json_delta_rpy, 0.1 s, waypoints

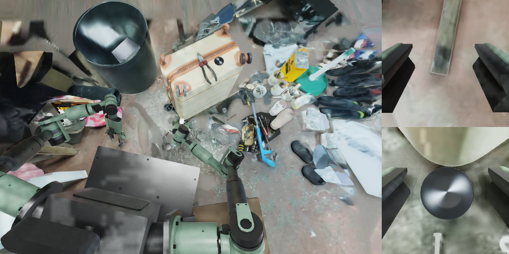R 496 -98 20, 56 5 -82, 10 -99 1, 60. L 263 286 120, -53 7 -85, 14 99 0, 49. Camera 175 -213 1311, 22 4 -97, 21 -98 1

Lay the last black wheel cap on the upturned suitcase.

{"right": {"position": {"x": -0.4, "y": -0.2, "z": -5.5}, "rotation": {"roll": 0.2, "pitch": 0.4, "yaw": -0.2}, "grip": 0.81}, "left": {"position": {"x": 0.1, "y": 0.2, "z": 0.0}, "rotation": {"roll": -0.2, "pitch": 0.3, "yaw": -0.2}, "grip": 0.66}}
